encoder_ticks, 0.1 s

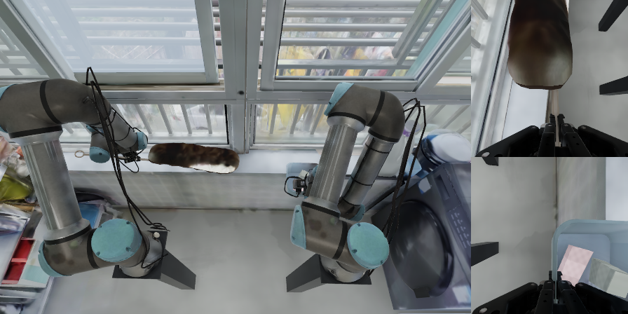R joints 71 -21 142 -219 -87 71, 358 -321 90, 15 0 -99, 99 -1 15, 4. L joints 103 -42 114 -161 -104 -82, 497 537 172, 2 -23 -97, -100 -10 0, 6. Camera -171 -5 1310, 52 3 -86, 3 -100 -2
2851,1811,3665,-443,1057,2860,4,3220,1573,3351,215,870,1111,6

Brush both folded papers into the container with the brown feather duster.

2842,1791,3652,-411,1057,2857,0,3240,1597,3321,224,882,1142,0
